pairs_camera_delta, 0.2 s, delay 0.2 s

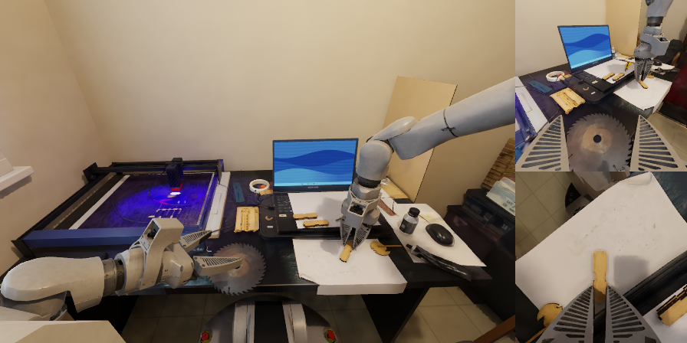R 306 238 689, 2 87 50, -80 -28 52, 19. L -92 199 545, 63 9 77, 71 34 -62, 119. Base. Camera 571, -2 -87 -49

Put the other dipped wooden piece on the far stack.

R: position x=+0 y=-16 z=-12 rotation rx=-0.4 ry=+2.0 rz=+1.1 grip=-6 | L: position x=+0 y=+0 z=+0 rotation rx=-0.1 ry=-0.1 rz=+0.0 grip=-1 | base forward=+0 left=+0 turn_left=+0.0
